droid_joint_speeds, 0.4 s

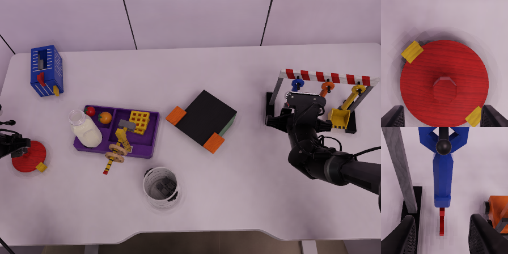R joints 23 99 -36 57 -34 -36, 395 -235 123, 82 -12 -55, -14 -99 0, 34. L joints 32 96 -57 -11 39 32, 311 467 100, 28 4 -96, 10 -99 -1, 49. Camera -6 7 850, 44 2 -90, -1 -100 -3

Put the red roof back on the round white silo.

[0.00, 0.00, 0.00, 0.00, 0.00, 0.00, 0.65, -0.02, 0.19, 0.04, -0.06, -0.23, 0.06, 0.50]
